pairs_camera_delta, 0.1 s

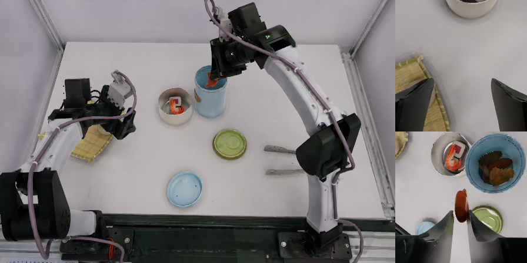R 49 -159 887, -50 -1 86, 83 -27 48, 14. L -215 -40 960, 55 -17 82, 70 63 -34, 72. Camera 945, 0 -50 -87

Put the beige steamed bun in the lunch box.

R: position x=+0 y=-31 z=+23 rotation rx=+9.6 ry=+6.2 rz=-2.6 grip=-7 | L: position x=-40 y=-8 z=+21 rotation rx=-3.3 ry=-5.1 rz=-4.7 grip=+1
